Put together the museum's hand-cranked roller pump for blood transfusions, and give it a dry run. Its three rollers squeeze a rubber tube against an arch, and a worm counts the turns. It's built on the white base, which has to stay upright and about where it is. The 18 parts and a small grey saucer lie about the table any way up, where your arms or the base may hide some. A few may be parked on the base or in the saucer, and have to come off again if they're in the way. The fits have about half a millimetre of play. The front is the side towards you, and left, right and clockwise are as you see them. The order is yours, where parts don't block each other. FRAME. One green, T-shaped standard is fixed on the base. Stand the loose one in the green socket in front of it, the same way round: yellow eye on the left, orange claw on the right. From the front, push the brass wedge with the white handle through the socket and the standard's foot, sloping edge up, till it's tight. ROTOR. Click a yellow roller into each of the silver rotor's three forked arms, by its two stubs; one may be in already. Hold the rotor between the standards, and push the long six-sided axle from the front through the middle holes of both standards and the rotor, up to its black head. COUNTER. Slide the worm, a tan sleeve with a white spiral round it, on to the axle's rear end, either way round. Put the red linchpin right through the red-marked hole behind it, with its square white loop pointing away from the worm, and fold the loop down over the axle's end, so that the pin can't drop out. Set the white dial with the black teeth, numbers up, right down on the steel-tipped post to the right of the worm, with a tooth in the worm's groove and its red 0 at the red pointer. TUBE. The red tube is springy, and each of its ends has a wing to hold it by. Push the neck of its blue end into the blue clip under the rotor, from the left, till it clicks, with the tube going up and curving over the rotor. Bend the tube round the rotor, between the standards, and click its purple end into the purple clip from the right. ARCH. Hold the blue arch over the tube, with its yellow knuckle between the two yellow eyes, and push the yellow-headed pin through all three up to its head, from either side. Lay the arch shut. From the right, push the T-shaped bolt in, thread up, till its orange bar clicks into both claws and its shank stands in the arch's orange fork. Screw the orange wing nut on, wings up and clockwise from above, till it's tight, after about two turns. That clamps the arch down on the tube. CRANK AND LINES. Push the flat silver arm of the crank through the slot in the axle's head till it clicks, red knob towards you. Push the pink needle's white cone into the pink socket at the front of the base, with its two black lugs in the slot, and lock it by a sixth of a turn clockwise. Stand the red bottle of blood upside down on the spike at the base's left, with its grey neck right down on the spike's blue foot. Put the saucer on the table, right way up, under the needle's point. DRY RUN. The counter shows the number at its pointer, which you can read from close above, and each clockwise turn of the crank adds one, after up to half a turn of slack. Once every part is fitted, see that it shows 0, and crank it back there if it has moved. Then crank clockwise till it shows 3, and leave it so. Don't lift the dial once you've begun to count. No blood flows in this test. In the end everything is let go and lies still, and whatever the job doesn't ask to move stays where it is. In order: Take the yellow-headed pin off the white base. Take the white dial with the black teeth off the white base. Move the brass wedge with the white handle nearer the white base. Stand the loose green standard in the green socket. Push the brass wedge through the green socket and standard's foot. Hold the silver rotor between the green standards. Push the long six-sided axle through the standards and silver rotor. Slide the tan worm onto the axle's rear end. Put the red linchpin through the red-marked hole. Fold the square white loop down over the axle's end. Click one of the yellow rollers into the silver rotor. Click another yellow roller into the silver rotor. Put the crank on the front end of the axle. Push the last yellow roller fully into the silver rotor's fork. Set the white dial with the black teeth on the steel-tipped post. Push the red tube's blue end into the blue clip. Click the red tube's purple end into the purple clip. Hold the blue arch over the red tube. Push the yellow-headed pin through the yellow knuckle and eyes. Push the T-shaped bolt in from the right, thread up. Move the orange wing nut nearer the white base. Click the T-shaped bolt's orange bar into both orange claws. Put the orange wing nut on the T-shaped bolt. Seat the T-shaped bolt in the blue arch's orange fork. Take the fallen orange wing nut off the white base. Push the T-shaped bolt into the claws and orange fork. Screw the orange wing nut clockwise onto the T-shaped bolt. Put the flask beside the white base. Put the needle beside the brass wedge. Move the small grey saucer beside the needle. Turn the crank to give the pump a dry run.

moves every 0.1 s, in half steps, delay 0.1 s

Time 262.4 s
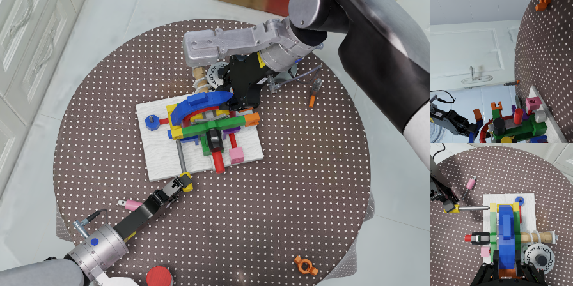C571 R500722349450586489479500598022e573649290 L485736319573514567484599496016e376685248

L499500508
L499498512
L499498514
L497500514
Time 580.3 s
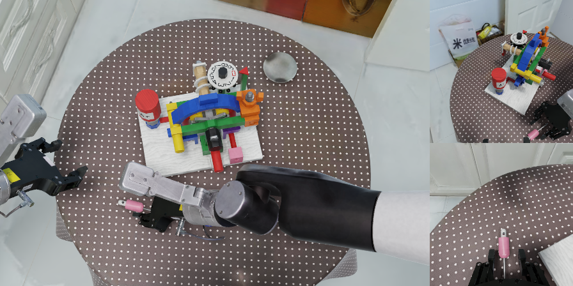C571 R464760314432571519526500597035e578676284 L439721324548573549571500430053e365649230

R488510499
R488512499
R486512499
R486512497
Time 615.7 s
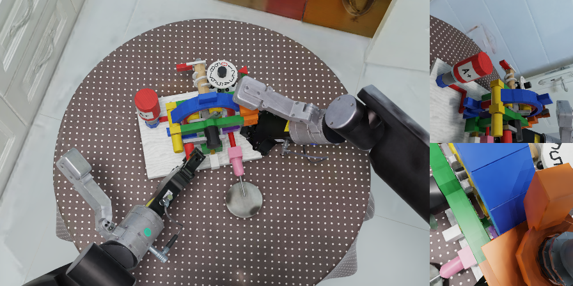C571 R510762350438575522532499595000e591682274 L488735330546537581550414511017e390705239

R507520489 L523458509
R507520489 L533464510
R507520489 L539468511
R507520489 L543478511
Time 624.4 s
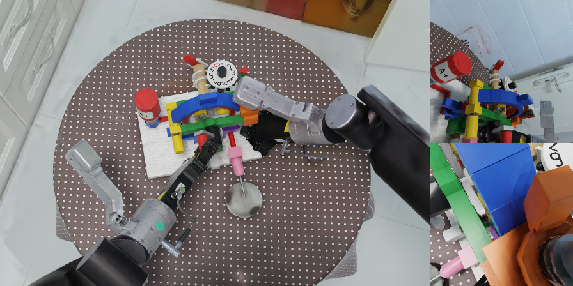C571 R510762350438575522532499595000e591682274 L493728332546535581549413510017e395709239

R507520489 L472534496
R507520489 L476542498
R507520489 L484548499
R507520489 L492546501
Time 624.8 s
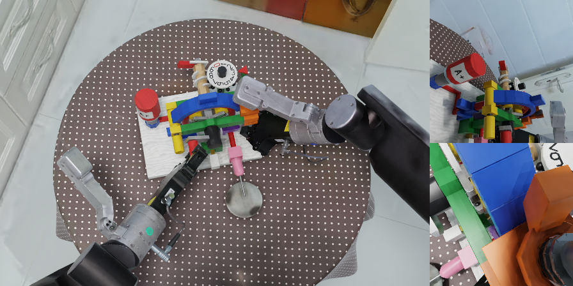C571 R510762350438575522532499595000e591682274 L489733331547534581548413509017e391707236

R507520489 L504546502
R507520489 L512542503
R507520489 L520536505
R507520489 L526532506
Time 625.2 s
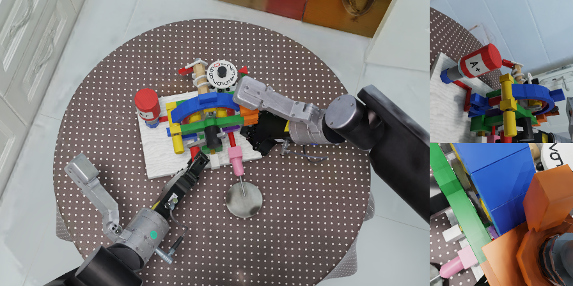C571 R510762350438575522532499595000e591682274 L490742331546535581549413510017e394709235

R507520489 L535522508
R507520489 L539516509
R507520489 L541506509
R507520489 L541498509e538520505
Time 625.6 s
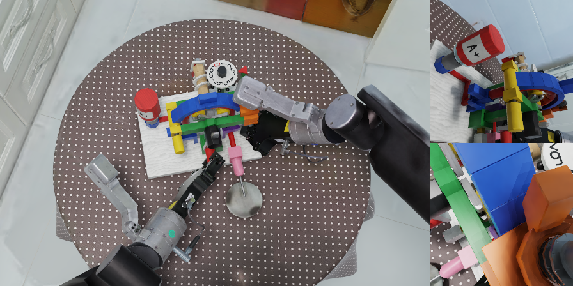C571 R510762350438575522532499595000e591682274 L497746333546535581549413510017e401713236

R507520489 L539488509e536518506
R507520489 L537480510
R507520489 L533472508
R507520489 L528464506
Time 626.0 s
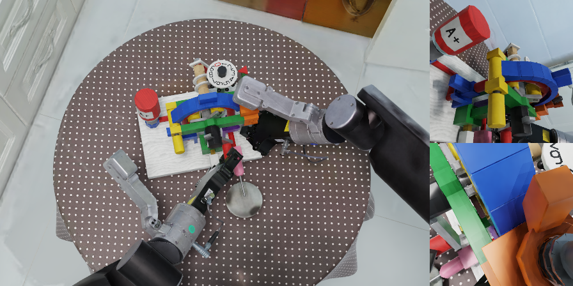C571 R510762350438575522532499595000e591682274 L504745334546536581549414511017e407716238

R507520489 L522456505
R507520489 L516450503
R507520489 L506450502
R507520489 L498450500
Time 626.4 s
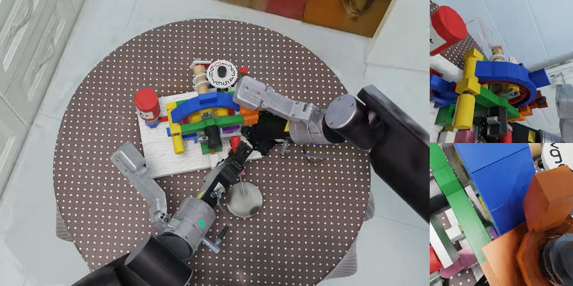C571 R510762350438575522532499595000e591682274 L507737335545536581549414511017e409717241

R507520489 L486454499
R507520489 L480458497
R507520489 L472466496
R507520489 L466472494
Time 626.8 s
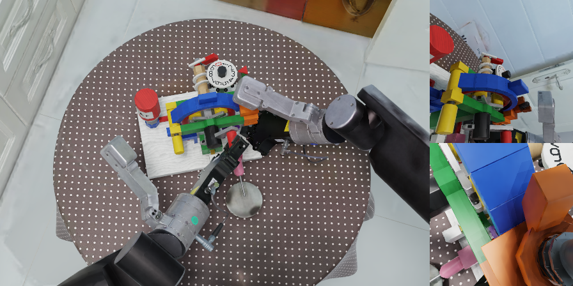C571 R510762350438575522532499595000e591682274 L504729334546536581549413511017e406715241

R507520489 L459484493e468488476
R507520489 L457492493e468486472
R507520489 L457502493
R507520489 L457510493
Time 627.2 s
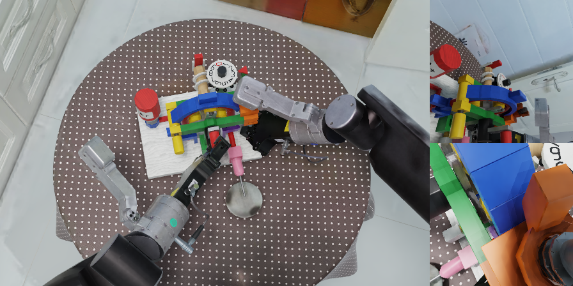C571 R510762350438575522532499595000e591682274 L497727332546535581548413510017e400713237

R507520489 L462520495
R507520489 L464526494
R507520489 L470536496
R507520489 L476542498
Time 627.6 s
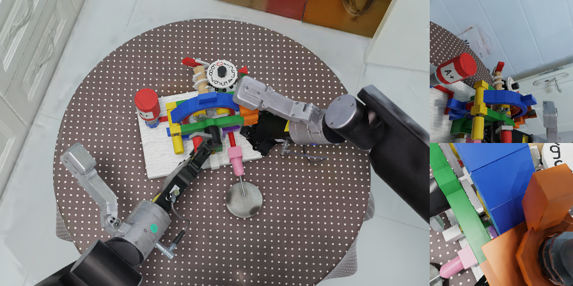C571 R510762350438575522532499595000e591682274 L490730331547535581548413509017e395710234

R507520489 L486546499
R507520489 L492546501
R507520489 L504546502
R507520489 L512542503
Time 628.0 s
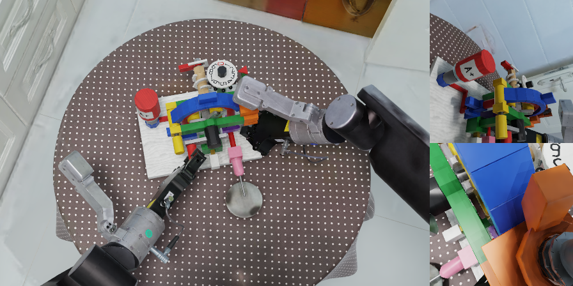C571 R510762350438575522532499595000e591682274 L488738331547535581549413510017e394710231

R507520489 L520536507
R507520489 L527532508
R507520489 L535522508e538524501
R507520489 L537516510e540522503
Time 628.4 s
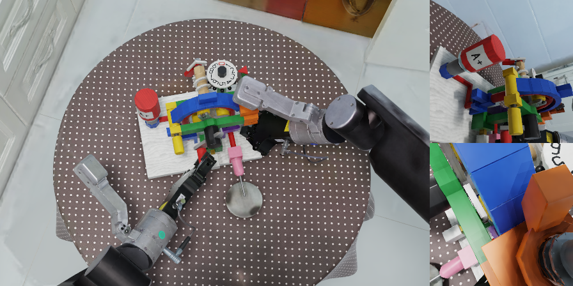C571 R510762350438575522532499595000e591682274 L493745332546535581549413510017e399713232

R507520489 L539506509
R507520489 L541500509
R507520489 L539488509
R507520489 L537482510
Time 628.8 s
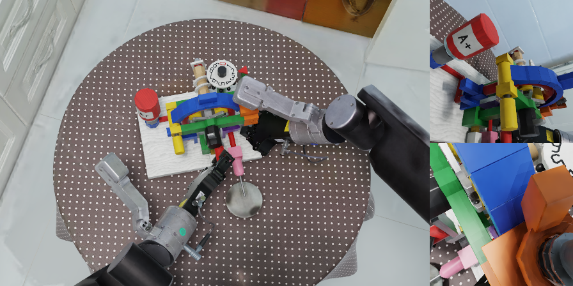C571 R510762350438575522532499595000e591682274 L500746333546535581549413510017e406717233

R507520489 L533472508
R507520489 L528464506
R507520489 L522454505
R507520489 L516450505
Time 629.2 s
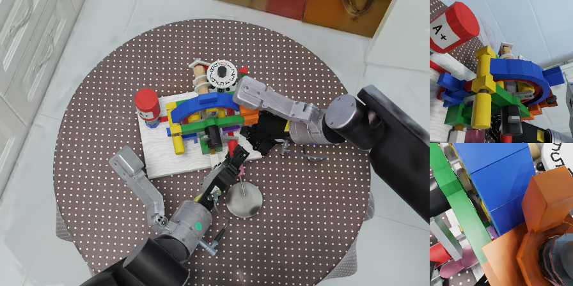C571 R510762350438575522532499595000e591682274 L506742334545536581549414511017e411718237

R507520489 L506450502
R507520489 L496450500
R507520489 L486454499
R507520489 L478460497e485496489
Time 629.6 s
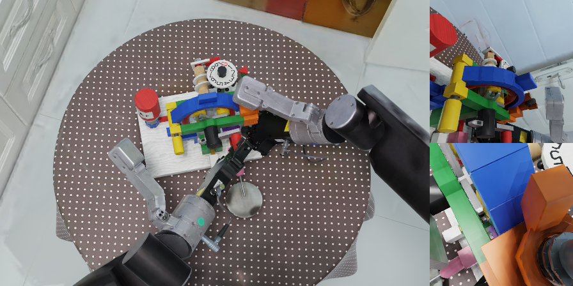C571 R510762350438575522532499595000e591682274 L507733334546536581549413511017e411718238

R507520489 L470466496e479494483
R507520489 L464472494
R507520489 L476486498
R507520489 L478494497
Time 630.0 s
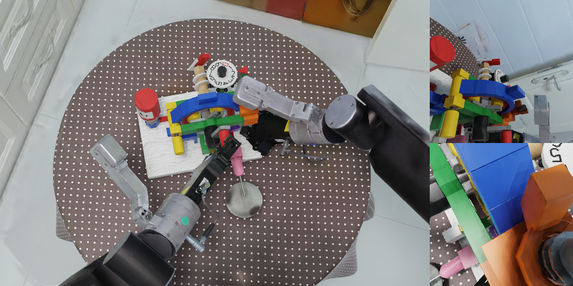C571 R510762350438575522532499595000e591682274 L502727333546536581549413510017e407717236

R507520489 L474496496
R507520489 L472496496
R507520489 L482498499
R507520489 L486500499
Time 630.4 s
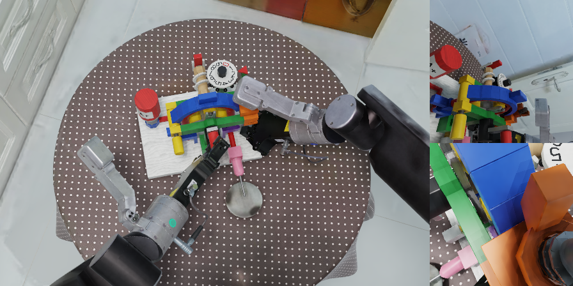C571 R510762350438575522532499595000e591682274 L497727333546535581549413510017e403715235

R507520489 L486502499
R507520489 L484504499
R507520489 L484506499
R507520489 L482506499
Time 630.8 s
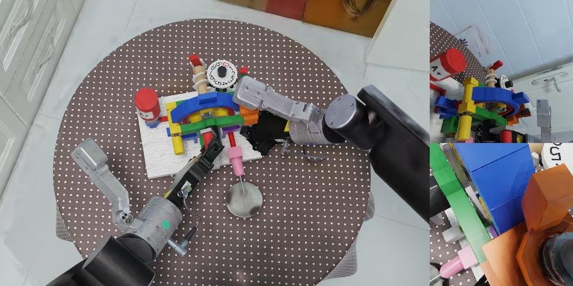C571 R510762350438575522532499595000e591682274 L495727332546535581548413510017e401714233

R507520489 L484506499
R507520489 L490504501
R507520489 L496502502
R507520489
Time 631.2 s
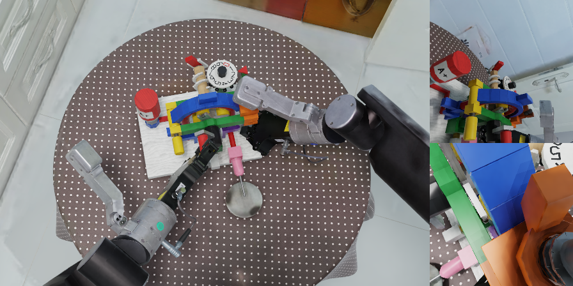C571 R510762350438575522532499595000e591682274 L493728332546535581549413510017e399713232

R507520489
R507520489
R507520489
R507520489
R507520489
R507520489 L484510499
R507520489 L472520498
R507520489 L470532498
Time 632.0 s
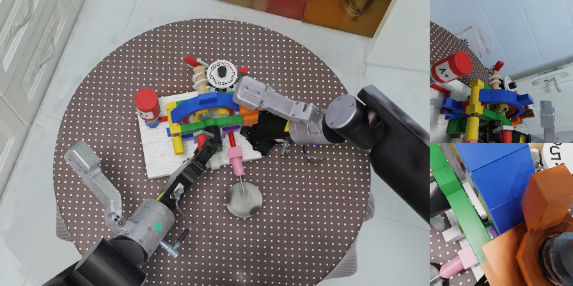C571 R510762350438575522532499595000e591682274 L492729331547535581548413510017e398712231

R507520489 L474538500
R507520489 L482546501
R507520489 L488550501
R507520487 L498550502
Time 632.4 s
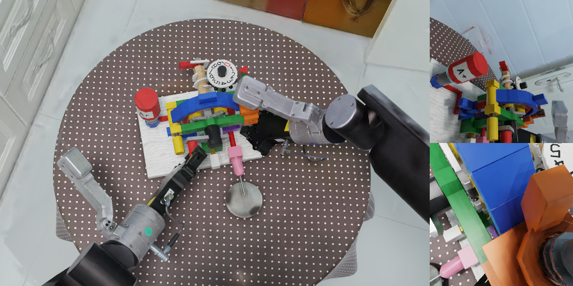C571 R510762350438575522532499595000e591682274 L489734331547534581548413509017e396711229

R507520487 L508542503
R507520487 L518538505
R507520487 L526532506
R507520487 L533524508
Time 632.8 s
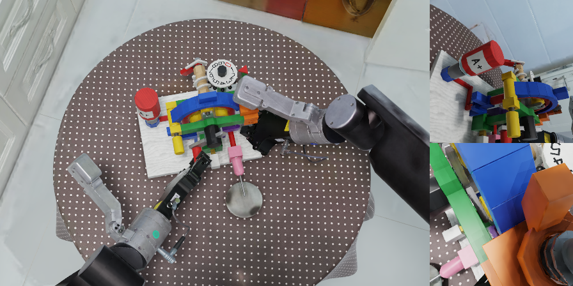C571 R510762350438575522532499595000e591682274 L491744332546535581549413510017e399713229

R507520487 L537518510
R507520487 L539508509
R507520487 L541500509
R507520487 L539490509e539516507
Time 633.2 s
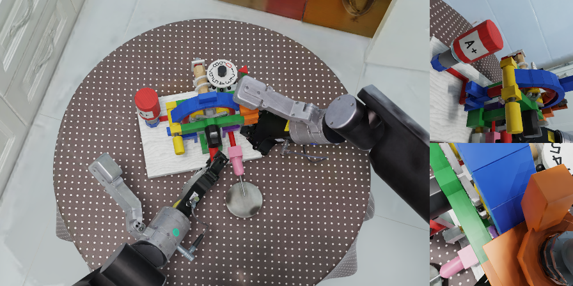C571 R510762350438575522532499595000e591682274 L498747333546535581549413510016e406717231

R507520487 L539482509e537514508
R507520487 L533472508
R507520487 L530464506
R507520487 L522454505
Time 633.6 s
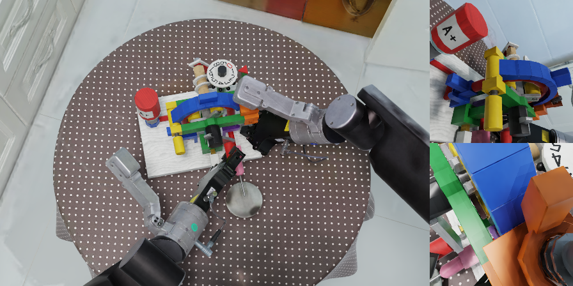C571 R510762350438575522532499595000e591682274 L505744334545537581549414511017e412719233

R507520487 L518446505
R507520487 L506446502
R507520487 L500444502
R507520487 L486452499
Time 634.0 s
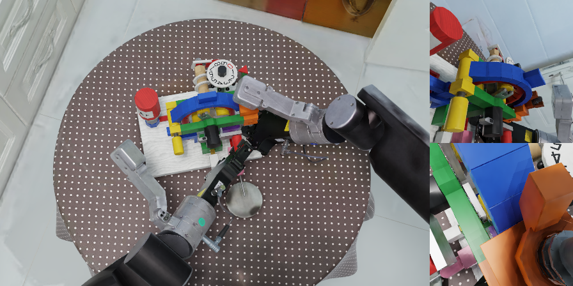C571 R510762350438575522532499595000e591682274 L507736335546536581549413511017e413719235

R507520487 L478458497
R507520487 L470466496
R507520487 L466472494
R507520487 L459482493
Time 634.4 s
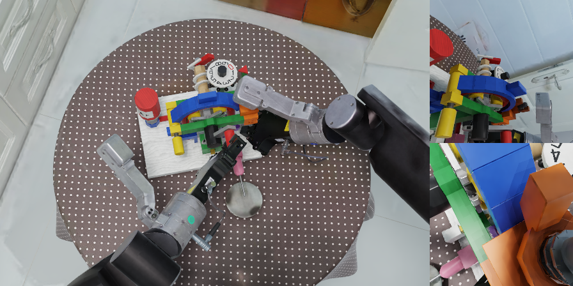C571 R510762350438575522532499595000e591682274 L503728334546535581548413510017e410718235

R507520487 L457490493e470488474
R507520487 L455500493e470488470
R507520487 L455508493
R507520487 L459518493
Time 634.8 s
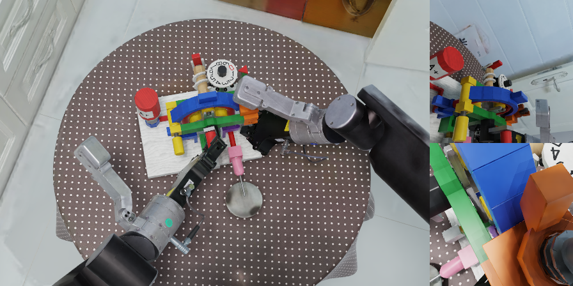C571 R510762350438575522532499595000e591682274 L496727333547535581548413510017e404716231

R507520487 L462524495
R507520487 L470532496
R507520487 L474538498
R507520487 L484544499
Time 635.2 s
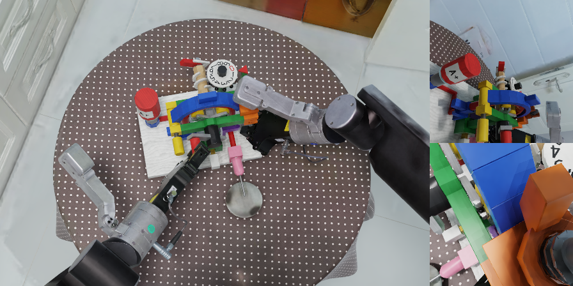C571 R510762350438575522532499595000e591682274 L489732331547535581548413509017e399713227

R507520487 L490546501
R507520487 L500544502
R507520487 L508542503
R507520487 L518536505
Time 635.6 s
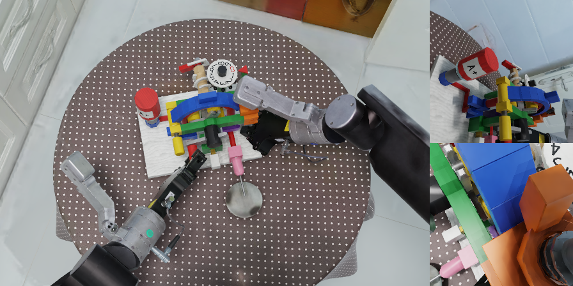C571 R510762350438575522532499595000e591682274 L489739331547535581549413510017e399713225

R507520487 L526532506
R507520487 L533524508
R507520487 L537518510
R507520487 L539508509
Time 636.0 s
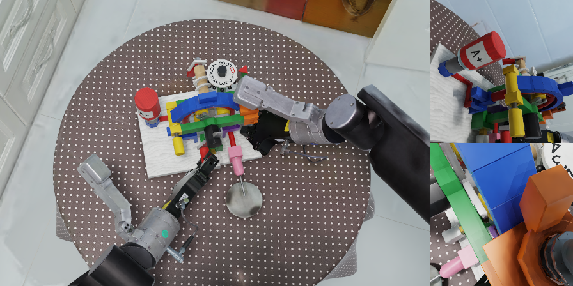C571 R510762350438575522532499595000e591682274 L494746332546535581549413510016e405716227

R507520487 L541500509e541518507
R507520487 L524498506e528512502
R507520487 L520492507
R507520487 L520488507
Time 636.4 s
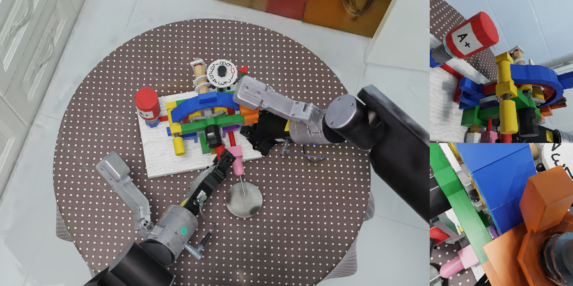C571 R510762350438575522532499595000e591682274 L501746334546535581549413510016e411719228

R507520487 L524484506
R507520487 L514488505
R507520487 L516478505
R507520487 L520466505
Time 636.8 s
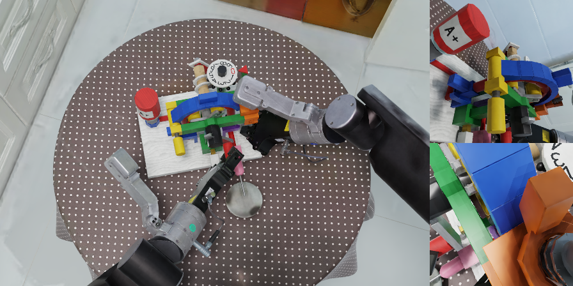C571 R510762350438575522532499595000e591682274 L504745334546536581549414511016e414720230

R507520487 L518468505
R507520487 L510478503
R507520487 L504488502
R507520487 L504490502
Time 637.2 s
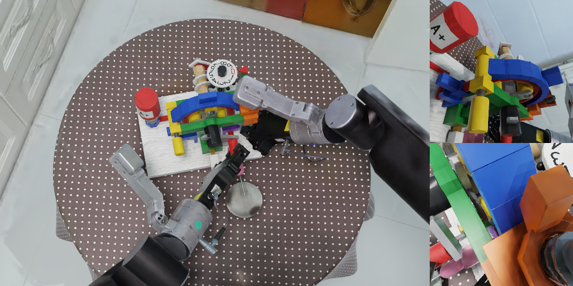C571 R510762350438575522532499595000e591682274 L506742335546536581549414511017e415720231

R507520487 L504490502
R507520487 L502490502
R507520487 L502492500
R507520487 L502492500
R507520487 L502492502502502500518
R507520487 L502492502502502500518
R507520487 L502492500502500500516
R507520487 L504494496
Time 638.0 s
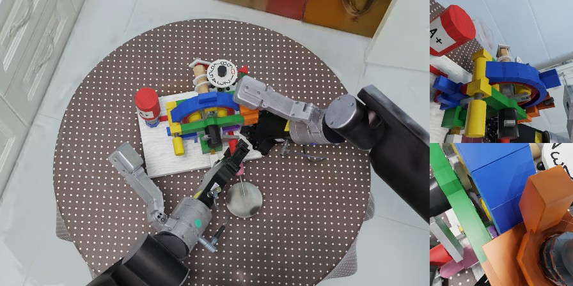C571 R510762350438575522532499595000e591682274 L506741336546536581549414510032e415720231

R507520487 L506496496
R507520487 L508496495
R507520487 L506496496
R507520487 L506498496
R507520487 L506498496
R507520487 L506498496
R507520487 L506498496
R507520487 L506498496
R507520487 L506498496
R507520487 L504498496
R507520487 L504498498
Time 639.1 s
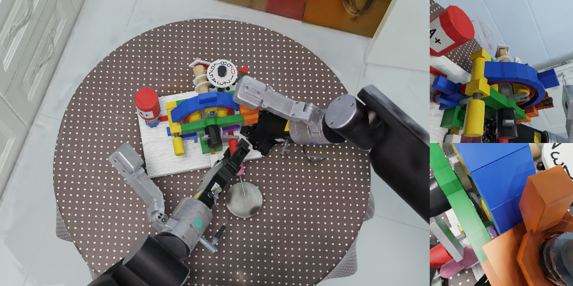C571 R510762350438575522532499595000e591682274 L506741335546536582549414510034e415720231

R507520487
R507520487
R507520487 L486490475
R507520487 L473478450
R507520487 L477488461
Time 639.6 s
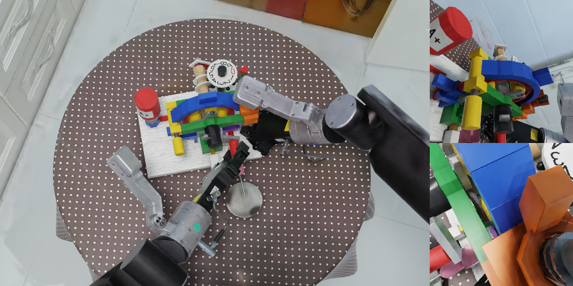C571 R510762350438575522532499595000e591682274 L505739332546535582549413510034e414720230

R507520487 L484510473497498508466
R507520487 L482522473495498516466
R507520487 L488540473493496522478
R507520487 L491554481494494528500
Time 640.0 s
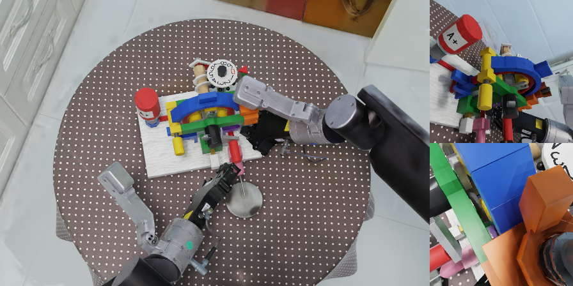C571 R510762350438575522532499595000e591682274 L501740327543539581554417512003e410719226

R507520487 L495560490492494529500
R507520487 L494556498492496529500
R507520487 L498534500495498518500
R507520487 L498526504497498514500e522506501
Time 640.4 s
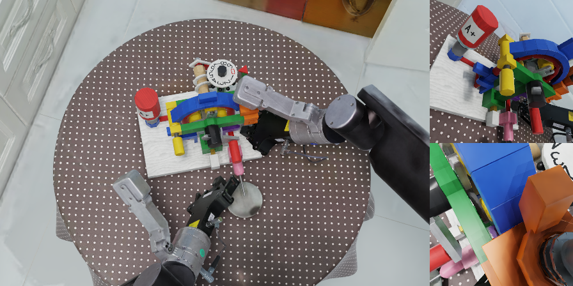C571 R510762350438575522532499595000e591682274 L499752324529552580570431519000e414720227

R507520487 L495530508497496514500e524508502
R507520487 L493530509497496514500
R507520487 L495522508497498512500
R507520487 L497512510498498506500
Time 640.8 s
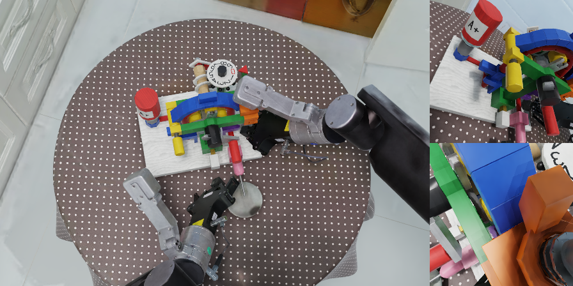C571 R510762350438575522532499595000e591682274 L498757325523556580576438521000e418721228

R507520487 L497506514
R507520487 L495504516
R507520487 L495504516500500502500
R507520487 L495504516
